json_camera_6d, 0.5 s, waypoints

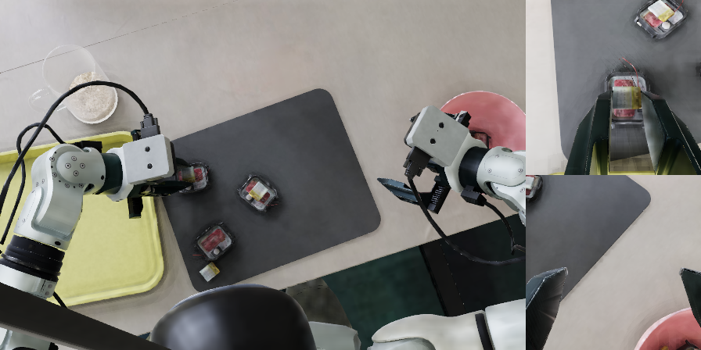R 170 -29 888, -61 -21 76, 50 -85 17, 81. L -103 0 937, 74 1 68, 17 97 -20, 20. Camera 946, 0 -19 -98
{"right": {"position": [0.170, -0.029, 0.888], "rotation": [-0.615, -0.485, -0.622, 0.498, -0.850, 0.170], "gripper": 0.081}, "left": {"position": [-0.103, 0.000, 0.937], "rotation": [0.654, -0.262, -0.710, 0.170, 0.965, -0.199], "gripper": 0.020}}

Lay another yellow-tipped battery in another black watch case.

{"right": {"position": [0.170, -0.029, 0.888], "rotation": [-0.615, -0.484, -0.622, 0.498, -0.850, 0.170], "gripper": 0.082}, "left": {"position": [-0.100, 0.001, 0.940], "rotation": [0.657, -0.257, -0.709, 0.163, 0.966, -0.200], "gripper": 0.035}}
